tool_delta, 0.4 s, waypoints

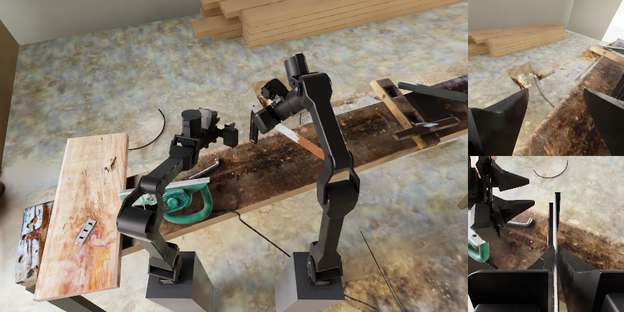R 85 671 581, -46 83 32, 73 14 67, 1. L -51 750 635, 54 34 77, 84 -17 -52, 60. Camera 947, -2 83 55, 100 3 0

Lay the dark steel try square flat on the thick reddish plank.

R500500500500500500499 L492591476475517512499
